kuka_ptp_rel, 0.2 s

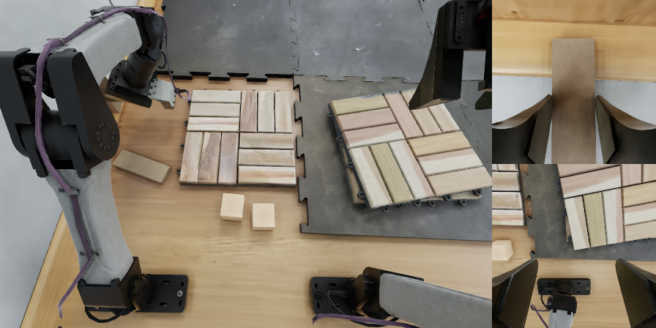R joints -11 84 109 -88 -5 -9, 267 -271 310, 46 0 -89, 0 -100 0, 87. L joints 0 134 114 -67 -38 91, 466 359 96, 4 61 -79, -100 2 -4, 47. Camera 58 3 560, 40 1 -92, 1 -100 -1

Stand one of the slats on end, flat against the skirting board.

L: PTP_REL {A1 0.37, A2 0.15, A3 -0.65, A4 1.08, A5 0.22, A6 0.19}
L: GRIP(2.2)
